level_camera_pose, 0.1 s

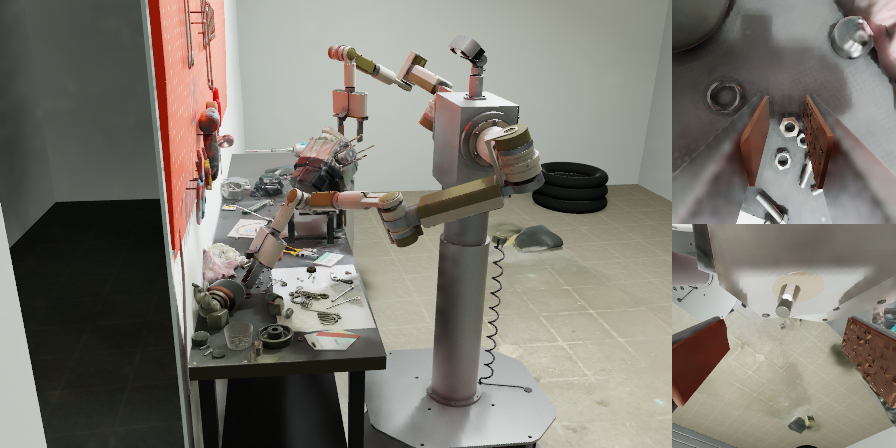R 53 507 2335, 2 100 2, -74 0 68, 84. L -271 842 1786, -48 85 -22, -41 0 91, 24. Camera 867, 0 34 94, 100 0 0
R513627834502600502426500568084 L432710696452585478459500591024

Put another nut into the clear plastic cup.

L432711696452585479459500591021
